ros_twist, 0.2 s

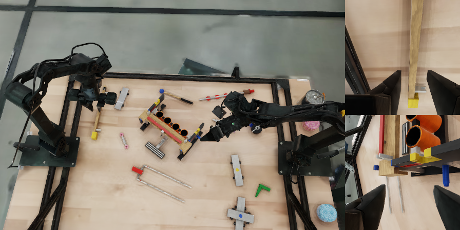R 41 -99 132, -26 77 -59, 53 -40 -75, 48. L 174 345 57, -27 1 -96, -7 -100 0, 26. Camera -305 29 1070, 42 0 -91, 3 -100 2

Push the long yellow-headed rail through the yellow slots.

right_twist: {linear: {x: 0.000, y: 0.000, z: 0.000}, angular: {x: 0.00, y: 0.00, z: 0.00}}
right_gripper: {position: 0.047}
left_twist: {linear: {x: -0.022, y: 0.003, z: -0.089}, angular: {x: 0.01, y: 0.01, z: 0.00}}
left_gripper: {position: 0.024}
